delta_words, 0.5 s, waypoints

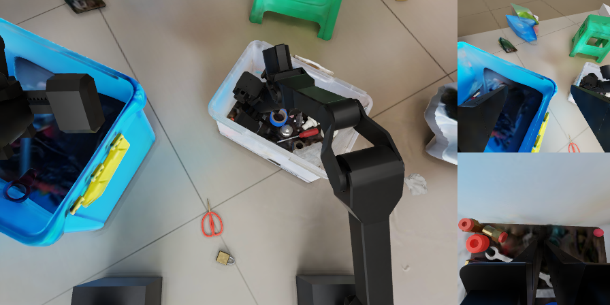R 45 729 347, -44 86 26, 49 -1 87, 7. L -239 336 193, -1 64 77, 100 0 1, 86. Camera 761, 0 96 28, 100 0 0

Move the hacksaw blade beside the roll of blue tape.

R right 13 up 137 near 7 cw 9 tipright 1 close 7 L tipaway 0
